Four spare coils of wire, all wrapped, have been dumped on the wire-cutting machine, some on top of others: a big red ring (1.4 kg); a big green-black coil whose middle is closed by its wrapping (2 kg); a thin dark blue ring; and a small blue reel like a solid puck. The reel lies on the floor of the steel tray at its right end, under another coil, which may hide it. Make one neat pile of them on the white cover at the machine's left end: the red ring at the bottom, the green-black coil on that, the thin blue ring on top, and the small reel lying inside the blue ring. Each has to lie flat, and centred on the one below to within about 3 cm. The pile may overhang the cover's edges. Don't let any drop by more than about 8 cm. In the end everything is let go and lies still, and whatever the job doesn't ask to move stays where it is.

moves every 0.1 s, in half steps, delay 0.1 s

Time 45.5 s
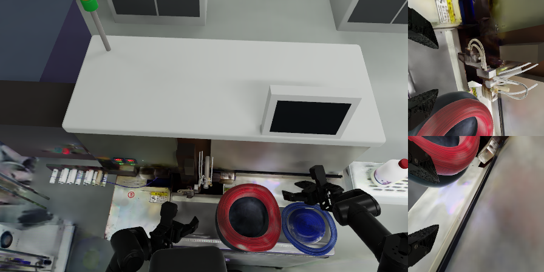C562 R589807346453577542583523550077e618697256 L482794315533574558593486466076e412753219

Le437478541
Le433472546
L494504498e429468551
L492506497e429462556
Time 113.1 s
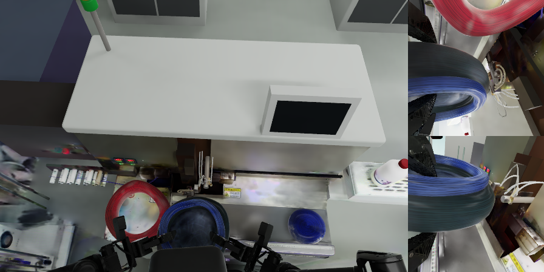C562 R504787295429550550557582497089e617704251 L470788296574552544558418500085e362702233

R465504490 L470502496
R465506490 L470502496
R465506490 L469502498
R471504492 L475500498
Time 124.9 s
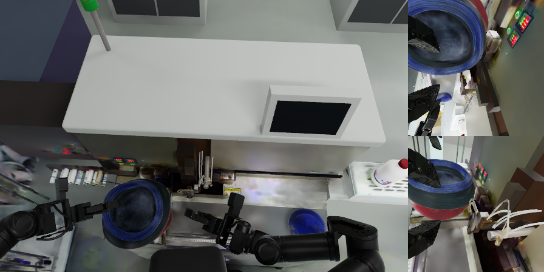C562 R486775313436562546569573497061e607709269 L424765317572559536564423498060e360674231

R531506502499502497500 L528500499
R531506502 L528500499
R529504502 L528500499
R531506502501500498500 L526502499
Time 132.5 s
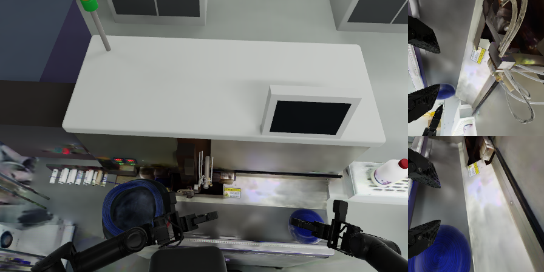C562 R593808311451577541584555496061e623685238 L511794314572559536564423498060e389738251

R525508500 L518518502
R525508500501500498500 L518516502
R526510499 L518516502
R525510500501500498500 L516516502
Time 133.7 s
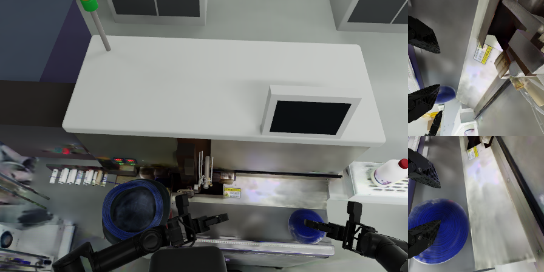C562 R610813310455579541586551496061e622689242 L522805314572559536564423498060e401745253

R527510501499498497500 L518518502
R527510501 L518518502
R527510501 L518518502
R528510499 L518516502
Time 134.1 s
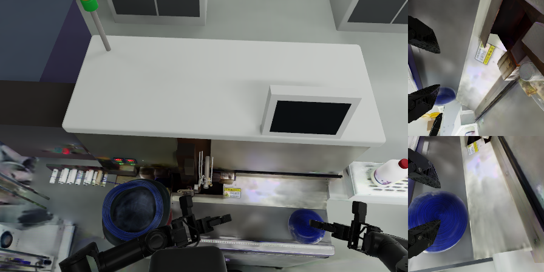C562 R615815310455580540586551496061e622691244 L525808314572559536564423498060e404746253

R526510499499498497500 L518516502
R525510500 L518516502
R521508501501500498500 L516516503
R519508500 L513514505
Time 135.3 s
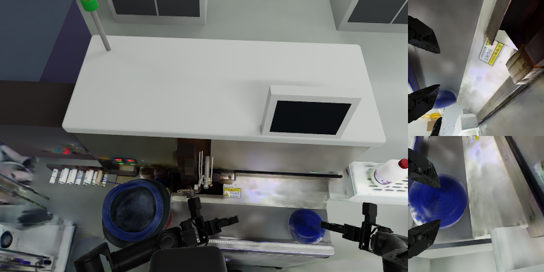C562 R628819310457581540587548496061e620696249 L533816314572559536564423498060e413749255

R506504502 L507504505
R506502502 L507504505
R508502503 L505504504
R508502503 L506504502
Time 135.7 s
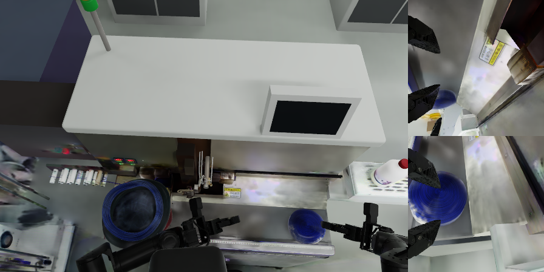C562 R629819310458581540588548496061e619697250 L534817314572559536564423498060e414750255

R506504500 L506504502
R506504500 L508504503
R506504500 L505506504
R506502502 L506504502
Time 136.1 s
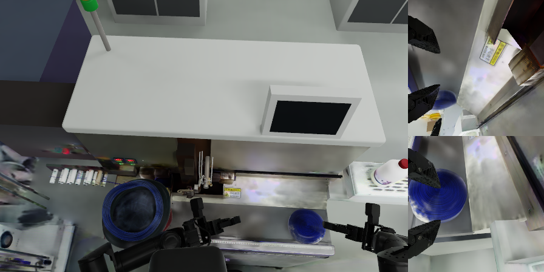C562 R631820310458581540588548496061e619698251 L535818314572559536564423498060e415750255

R506502502498500499500 L505504504
R503502503 L505502504
R501500504
hold
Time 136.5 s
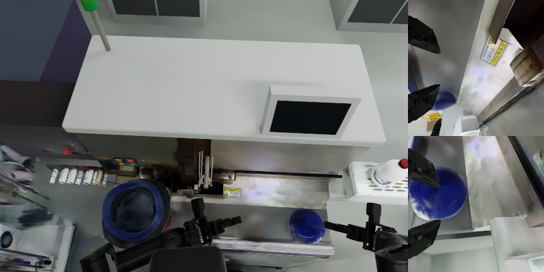C562 R632820310458582539588547495061e618699252 L536819314572559536564423498060e416750255

hold
hold
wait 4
R498512499
R496524499
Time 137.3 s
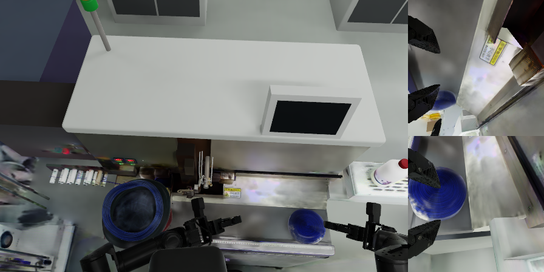C562 R632820310458582539588547496061e618700252 L536819315572559536564423498060e416750255

R495532496
R496530494
R494530494
R491530495
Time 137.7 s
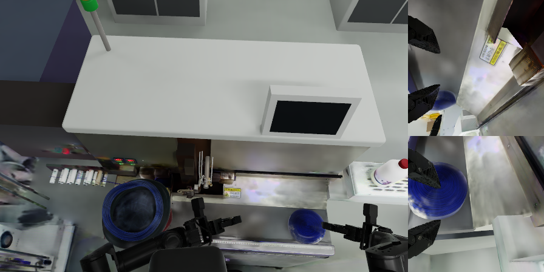C562 R631826310458582539588547496061e615705254 L536819315572559536564423498060e416750255

R489530496
R491526497
R484516498
R475506500
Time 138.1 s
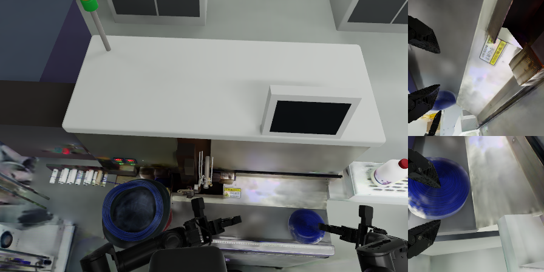C562 R629831310458582539588547496061e614708255 L536819315572559536564423498060e416750255

R470500502
R482496504
R479496505503500503500
R475496506
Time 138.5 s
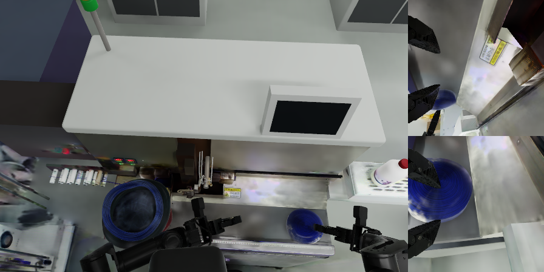C562 R625831309458582538588547496061e615706254 L536819315572559536564423498060e416750255

R468496506502500505500
R466496505502500507500
R468496508502500507500
R468496508502500507500
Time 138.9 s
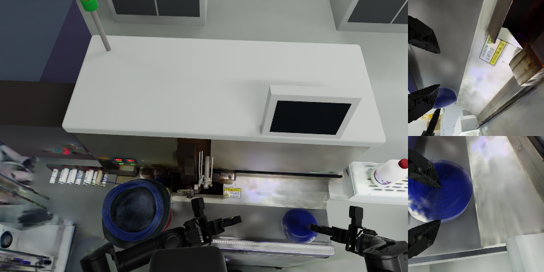C562 R619831309455580539587550496061e616705254 L536819315572559536564423498060e416750255

R472496507
R472496507502502505500
R469496508502502507500
R468496506502500507500
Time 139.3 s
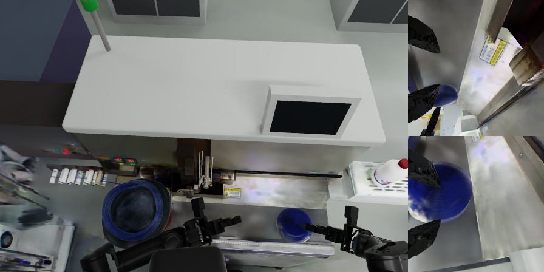C562 R613831310452579539585553497061e616705253 L536819315572559536564423498060e416750255

R466496505502500507500
R466496505502500507500
R469498504500502506500
R469498504500502506500
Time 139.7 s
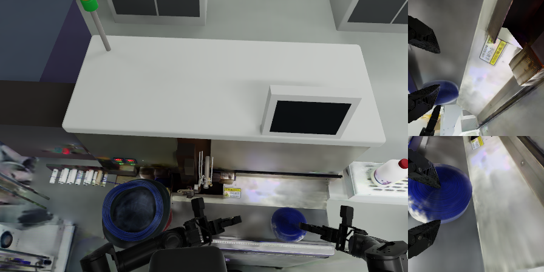C562 R607831311449576540582557497061e616705253 L536819315572559536564423498060e416750255

R473498503
R475498504502500505500
R473496505502500507500
R466496505501500509500
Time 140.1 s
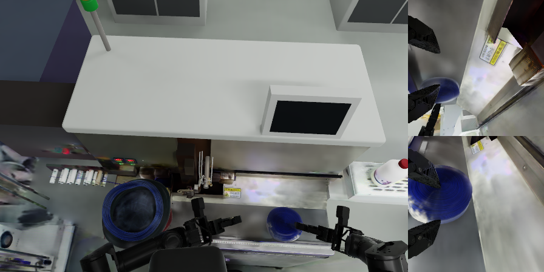C562 R602830311447574540580559497061e616705253 L536819315572559536564423498060e416750255

R462498506501500509500
R463498504500502506500
R464498504500502506500
R466496505502500507500
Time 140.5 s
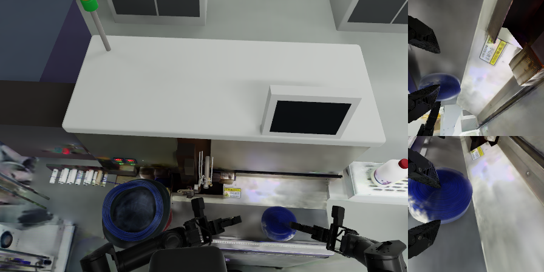C562 R596830311443572540578563496061e616705254 L536819315572559536564423498060e416750255

R475498506502500505500
R471498505502500507500
R467498503502500507500
R464496504502500507500
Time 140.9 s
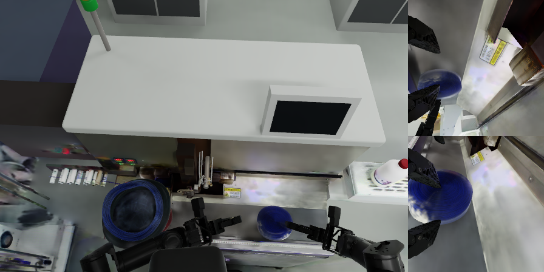C562 R590830312440569541575566497061e615706254 L536819315572559536564423498060e416750255

R464498504500500506500
R466498507500502506500
R464498506501502509500
R464498504501500509500
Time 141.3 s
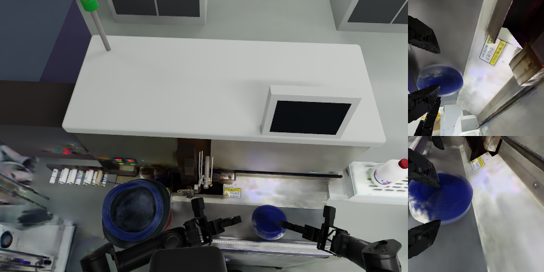C562 R584830312438566541572570497061e615706254 L536819315572559536564423498060e416750255

R471498503
R473496503501500504500
R473496505502500505500
R475498506502502505500
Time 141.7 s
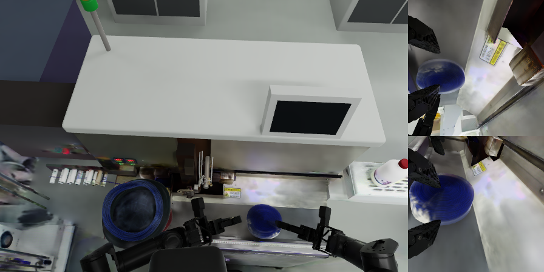C562 R579830312435564541570572497061e614707255 L536819315572559536564423498060e416750255

R473498505500502506500
R475498504
R477498505501500504500
R480498503
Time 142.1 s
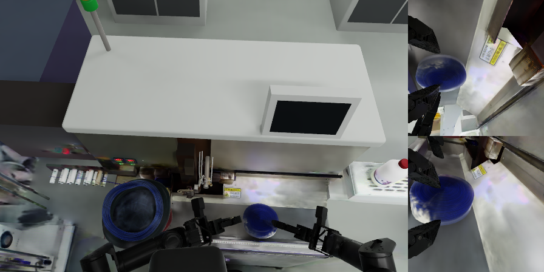C562 R576829313434563541568573497061e614708255 L536819315572559536564423498060e416750255

R482498504502500505500
R483496505
R484498503
R486498504501500503500
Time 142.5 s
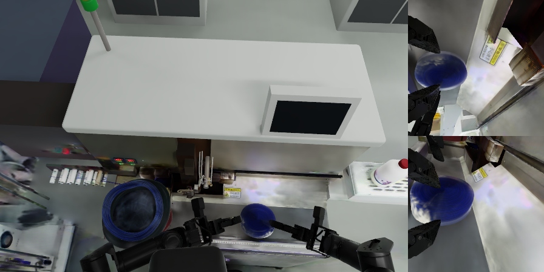C562 R573829313432561541566575498061e614709255 L536819315572559536564423498060e416750255

R488498504
R488498504501502504500
R488498504
R488498504
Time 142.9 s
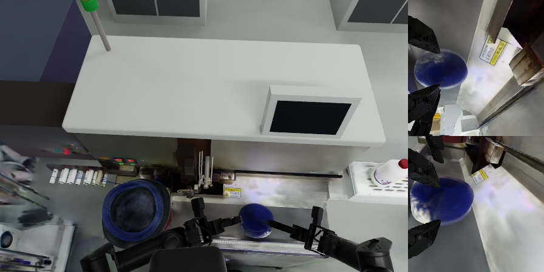C562 R571829313431560542565576497061e613709256 L536819315572559536564423498060e416750255

R490498505
R496498505
R502498505
R507498505
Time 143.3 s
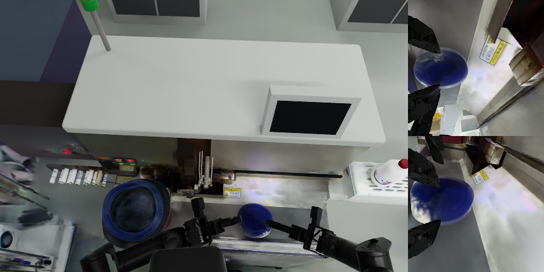C562 R570829313431559542565576497061e613710256 L536819315572559536564423498060e416750255

R509498503
R509498503
R507498505
R503500503
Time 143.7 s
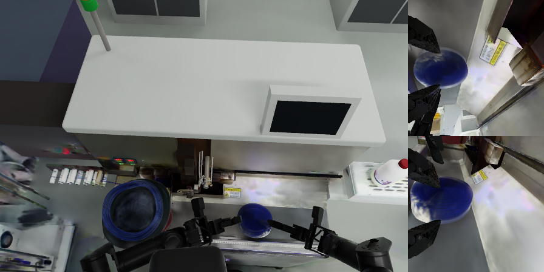C562 R572829313431559542564576497061e613710256 L536819315572559536564423498060e416750255

hold
hold
hold
R501498504
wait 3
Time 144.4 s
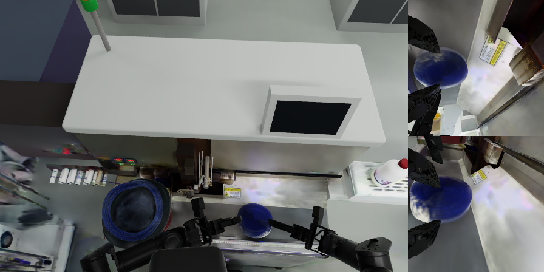C562 R572829313431559542564577497061e613710256 L536819315572559536564423498060e417750255

hold
R501502503 L504510501
R501502504 L507522505
R499504504 L508530507
R499504504 L508530507
R501504504 L508528507
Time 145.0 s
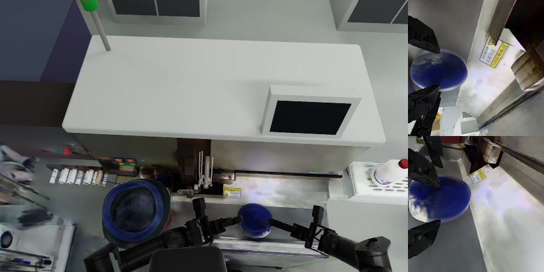C562 R572829314431559542564576497061e613710256 L537823316572559536564423498060e420751256

R501504504 L509528505
R501504504 L508526507
R499502504 L507522505
R497504503 L508518503
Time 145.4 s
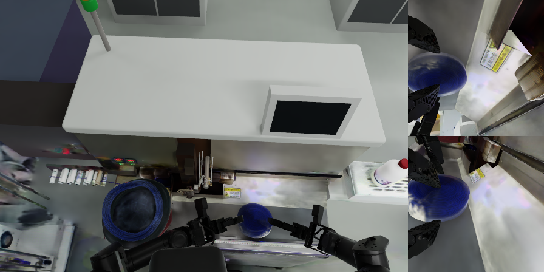C562 R572830315431559542564576497061e612711257 L539828317572559536564423498060e424751257

R496506505 L511516500
R496506505 L513514498
R497504501 L509508499
R492502499 L509504499
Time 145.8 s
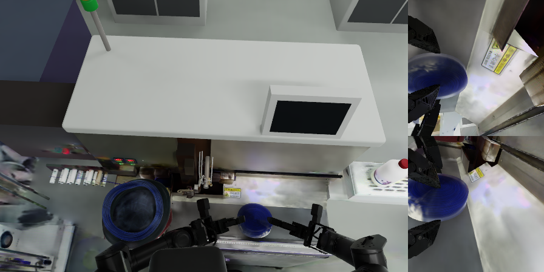C562 R571831316431559542564576498061e611712258 L541830317572559536564423498060e427751257

R487502500 L512500502
R487500500 L513500500e506496513
R489500500 L509498499e502496511
R487498500 L508494494
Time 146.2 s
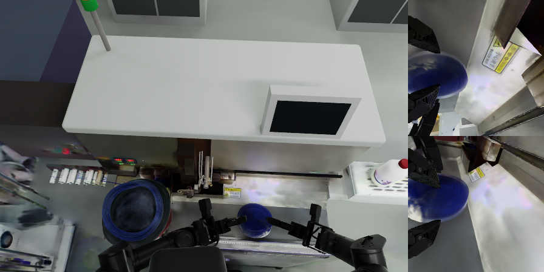C562 R570831316432560542565576497061e611712258 L543831318572559536564423498060e429751258

R484496498 L511492493
R482496498 L513490492
R482496498 L517488489
R479494499 L519486488
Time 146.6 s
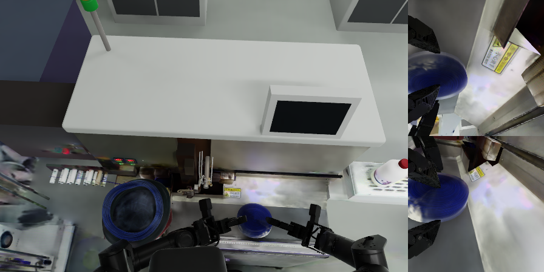C562 R570831316433560543566575497062e612712257 L543831318571560537565424498061e429751259

R477494498 L524486487
R475494498 L526484486
R473492499 L527482484
R471492498500496506500 L529480483
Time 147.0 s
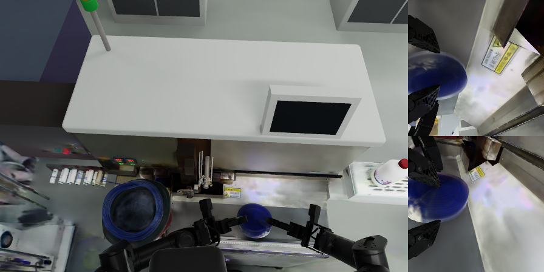C562 R570831316434561543566575496063e612711257 L543831318570561537566425499062e429751259

R468492499500496506500 L532478482
R466492499500496506500 L535478480500504494500e507498509
R464490500500496506500 L535476479500504494500e507496509
R465490498500496506500 L535476479500506494500
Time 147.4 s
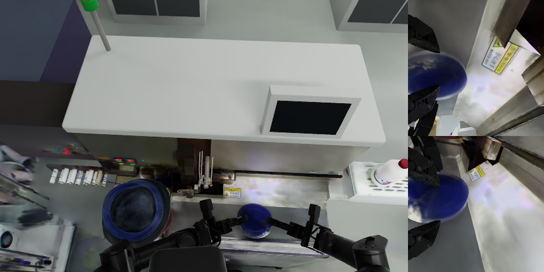C562 R570831316434561543567575496063e612711257 L543831318569561538567425499062e429751259

R465490498500496506500 L533476480500506494500
R465490498502496507500 L532476482500504494500
R465490498502496507500 L532476482500504494500
R465492496499496508500 L532476482501504492500
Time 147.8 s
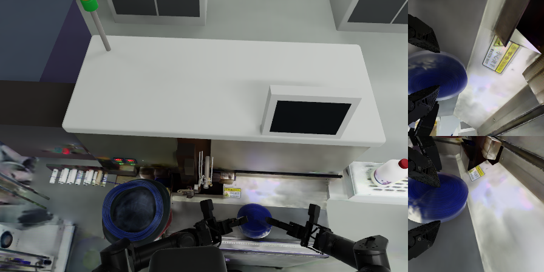C562 R570831316434562543567574496064e612711257 L543831317569562538567426499063e429751260

R465492496499496508500 L534476482499506491500
R466492499499496508500 L534476482499506491500
R465490498501496509500 L532476482500506494500
R465490498501496509500 L531476483500504494500
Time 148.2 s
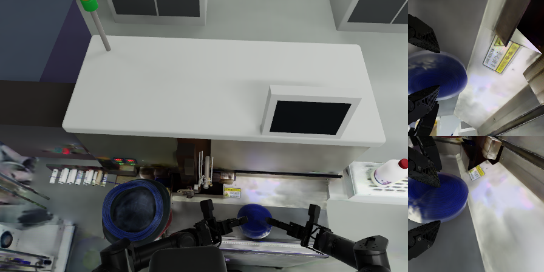C562 R570831316434562543567574496064e612711257 L544831317569562538567426499063e429751260

R465492498502496507500 L531476483501504492500
R464492500500496506500 L531476483501504492500
R465492498499496508500 L531476483499504491500
R465490498499496508500 L531476483498504493500
